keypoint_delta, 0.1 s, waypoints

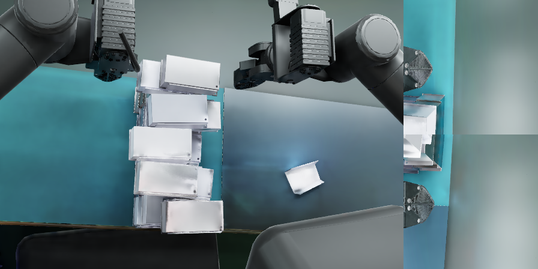R 348 873 277, -6 100 2, 100 6 1, 0. L 85 872 271, 6 100 2, 100 -6 0, 0. Camera 967, 28 94 18, 96 -29 0

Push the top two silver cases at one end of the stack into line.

R495503497502501499502501499 L509503504497500497497500497
